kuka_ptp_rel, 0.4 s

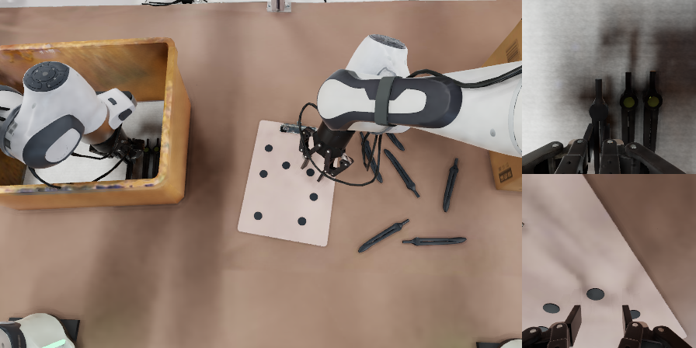R joints 30 38 6 -103 32 128 52, 429 -95 33, -40 30 -87, -63 -78 2, 48. L joints -2 17 -16 -140 14 154 -32, 450 375 39, -2 2 -100, 5 -100 -2, 13. Camera 134 -24 853, 33 7 -94, 4 -100 -6

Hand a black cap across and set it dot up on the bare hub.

R: PTP_REL {A1 -0.18, A2 0.78, A3 0.22, A4 0.09, A5 -0.01, A6 0.64, A7 -0.35}
R: GRIP(48.2)
L: PTP_REL {A1 -0.10, A2 1.39, A3 0.48, A4 -0.01, A5 0.47, A6 1.53, A7 0.03}
L: GRIP(0.3)
